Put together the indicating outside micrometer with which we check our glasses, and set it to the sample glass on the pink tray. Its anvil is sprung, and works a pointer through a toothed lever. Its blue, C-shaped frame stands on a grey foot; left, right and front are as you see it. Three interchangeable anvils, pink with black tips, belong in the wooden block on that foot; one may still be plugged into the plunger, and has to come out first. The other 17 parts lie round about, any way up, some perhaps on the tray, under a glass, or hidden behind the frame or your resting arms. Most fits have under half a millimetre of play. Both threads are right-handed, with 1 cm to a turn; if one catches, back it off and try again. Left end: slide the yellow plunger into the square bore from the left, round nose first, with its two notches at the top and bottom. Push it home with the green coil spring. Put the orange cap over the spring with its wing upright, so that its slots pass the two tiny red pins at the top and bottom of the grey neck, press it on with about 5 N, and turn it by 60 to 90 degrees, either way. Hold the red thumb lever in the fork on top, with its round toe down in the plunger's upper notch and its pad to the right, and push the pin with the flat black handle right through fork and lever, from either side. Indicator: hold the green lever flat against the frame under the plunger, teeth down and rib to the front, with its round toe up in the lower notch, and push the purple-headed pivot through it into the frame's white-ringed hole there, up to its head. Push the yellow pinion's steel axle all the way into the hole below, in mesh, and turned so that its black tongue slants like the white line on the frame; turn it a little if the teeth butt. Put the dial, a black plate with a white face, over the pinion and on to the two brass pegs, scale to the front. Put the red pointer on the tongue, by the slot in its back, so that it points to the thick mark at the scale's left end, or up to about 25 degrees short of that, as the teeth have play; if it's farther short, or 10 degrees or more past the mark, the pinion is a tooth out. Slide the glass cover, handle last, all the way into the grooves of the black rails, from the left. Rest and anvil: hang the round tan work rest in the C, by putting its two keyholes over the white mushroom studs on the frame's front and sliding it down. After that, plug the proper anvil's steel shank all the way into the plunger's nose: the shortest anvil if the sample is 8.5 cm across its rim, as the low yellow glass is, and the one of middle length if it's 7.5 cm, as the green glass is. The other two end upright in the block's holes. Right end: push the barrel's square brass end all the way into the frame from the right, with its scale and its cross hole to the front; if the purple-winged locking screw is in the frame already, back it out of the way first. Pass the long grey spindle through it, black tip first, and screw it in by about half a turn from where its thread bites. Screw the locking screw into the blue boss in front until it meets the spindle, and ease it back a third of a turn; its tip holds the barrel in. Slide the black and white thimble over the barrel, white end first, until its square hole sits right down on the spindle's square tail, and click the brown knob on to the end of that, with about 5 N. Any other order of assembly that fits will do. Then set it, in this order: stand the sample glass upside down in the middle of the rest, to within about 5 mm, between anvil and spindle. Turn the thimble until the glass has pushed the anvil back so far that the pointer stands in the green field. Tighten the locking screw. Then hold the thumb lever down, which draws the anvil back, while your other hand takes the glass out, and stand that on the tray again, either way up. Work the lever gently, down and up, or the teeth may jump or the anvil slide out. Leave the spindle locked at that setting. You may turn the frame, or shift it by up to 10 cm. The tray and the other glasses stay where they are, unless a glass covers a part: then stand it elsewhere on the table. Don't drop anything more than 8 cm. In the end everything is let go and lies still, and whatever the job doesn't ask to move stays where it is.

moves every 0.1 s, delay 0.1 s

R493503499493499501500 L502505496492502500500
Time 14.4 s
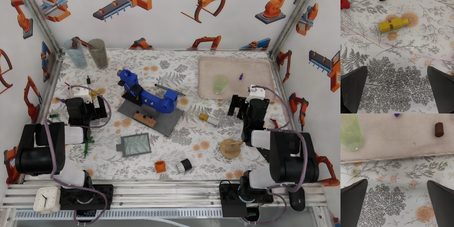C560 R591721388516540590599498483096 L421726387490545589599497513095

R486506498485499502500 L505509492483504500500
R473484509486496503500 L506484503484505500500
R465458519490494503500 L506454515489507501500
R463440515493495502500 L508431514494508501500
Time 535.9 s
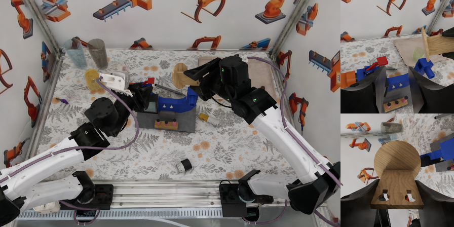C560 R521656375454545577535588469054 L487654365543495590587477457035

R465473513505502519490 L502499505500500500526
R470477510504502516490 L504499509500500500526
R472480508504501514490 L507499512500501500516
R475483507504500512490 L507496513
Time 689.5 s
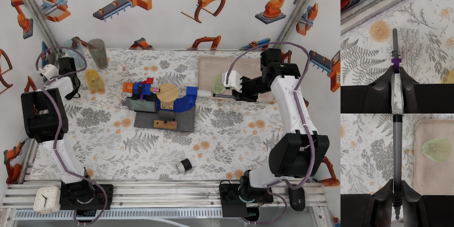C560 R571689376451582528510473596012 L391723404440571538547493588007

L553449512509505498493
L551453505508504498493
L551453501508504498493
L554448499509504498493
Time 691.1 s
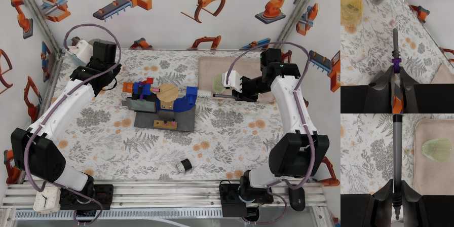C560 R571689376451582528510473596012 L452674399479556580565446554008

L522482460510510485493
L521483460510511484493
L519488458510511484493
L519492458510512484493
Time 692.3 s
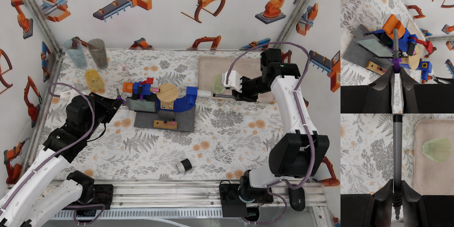C560 R571689376451582528510473596012 L463678360526535590550415519008

L528506479510512485493
L535500483511512484493
L541506480510514484493
L542501486508511485493
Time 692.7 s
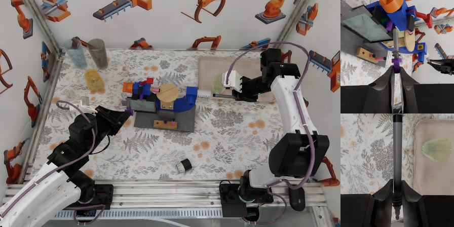C560 R571689376451582528510473596012 L471683353540528587543410509008

L543490494508508486493
L545480501508506486493
L534483504506503488493
L532482506505501489493
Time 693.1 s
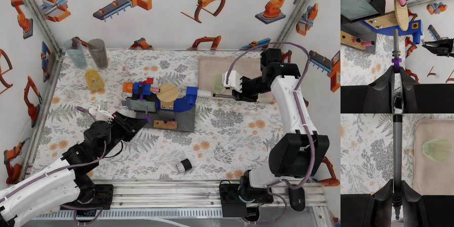C560 R571689376451582528510473596012 L485686349554524581538407502008

L535479507505500489493
L542474506505501489493
L533471507506499489493
L532472505506499488493
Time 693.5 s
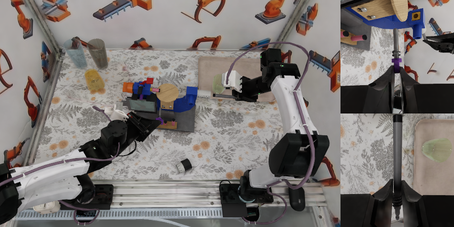C560 R571689376451582528510473596012 L497689350557525578538407502008

L534473502506498487493
L542480499504499489493
L534481499504499489493
L527480499504498489493
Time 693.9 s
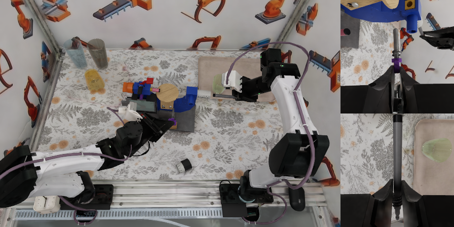C560 R571689376451582528510473596012 L509689349560523577535406500007

L522481499504497489493
L522483497503498490493
L519485497503498491493
L515485499503498491493
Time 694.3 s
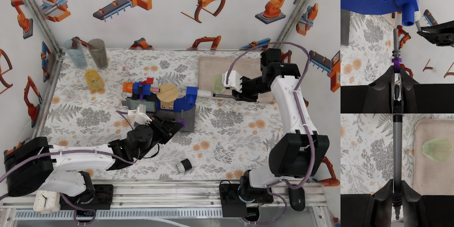C560 R571689376451582528510473596012 L517690348561520577533406499007

L513484499502498491493
L512485499502498492493
L511485498502499492493
L511487498502499493493
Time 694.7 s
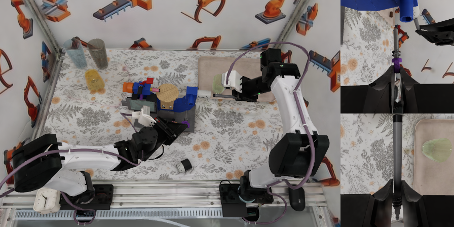C560 R571689376451582528510473596012 L521690347561518577530405498007

L511488498502499493493
L509487498502499493493
L507486499501499493493
L504486500501499493493
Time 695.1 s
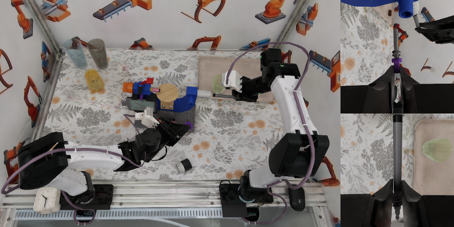C560 R571689376451582528510473596012 L523691346561518577530405498007

L503486500501499494493
L503488499501499494493
L503488499501499495493
L502489499501499495493
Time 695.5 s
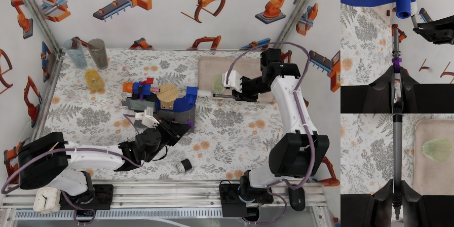C560 R571689376451582528510473596012 L523689346562516577528404498007

L501492500501499497493
L500496500
hold
hold
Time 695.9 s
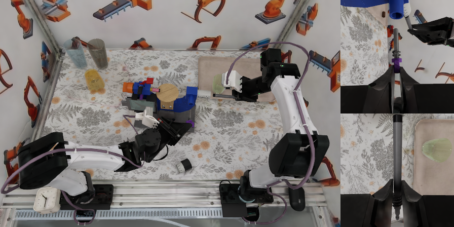C560 R571689376451582528510473596012 L523687346561514578525403498007

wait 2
R499500500
R499500501
R498500501
R496500501
R495500501499500499490
R494500502
R494500502
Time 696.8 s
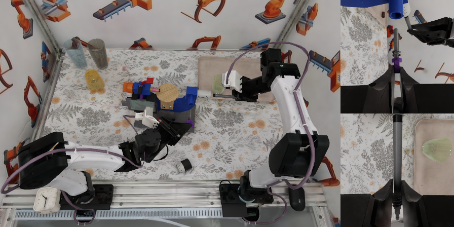C560 R571689376451582528511474596012 L523687346561513578525403497007

R493500502
R494499503
R494499503
R494499504
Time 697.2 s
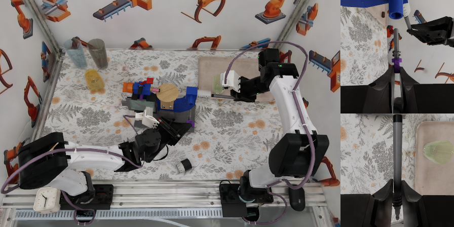C560 R569689376450582527510475596012 L523687346561513578525403497007

R493499504
R495499504
R497499505
R497499505
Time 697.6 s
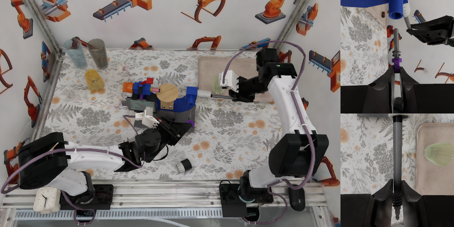C560 R568689376450583526511476596012 L523687346561513578525403497008

R498499505
R498499505
R499499505
R499499504
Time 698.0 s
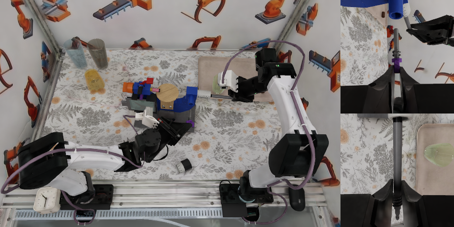C560 R567689376450583526510476596012 L523687346561513578525403497008

R500499504
R501499503
R501499502
hold
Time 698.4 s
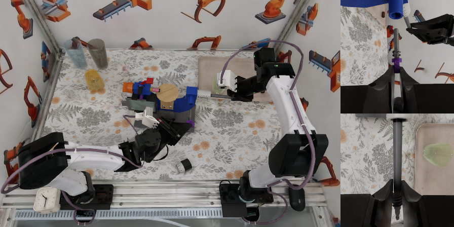C560 R567689376451583527510475596012 L523687346561513578525403497008

R499499502
R498499503
R495499503
R493498503
